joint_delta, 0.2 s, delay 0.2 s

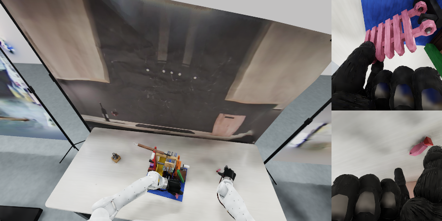R joints -73 -32 42 -74 2 29 -23, 502 -485 38, 55 35 -76, -54 84 -1, 49, tips -15 -111 187, -16 -175 187, -4 -125 121, 9 -127 111, 20 -126 101. L joints 60 -71 -29 -86 62 -39 -19, 307 -116 68, -50 -22 -84, 44 -90 -3, 8, tips 10 130 181, 2 158 179, 1 125 124, 13 124 111, 23 124 101. Camera -57 -39 1274, 71 3 -71, 5 -100 1

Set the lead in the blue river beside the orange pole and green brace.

R500500500500500500500503t501500500i500500500l500500500 L501497504514512498516492t499501500i500500500m500500500l500500500
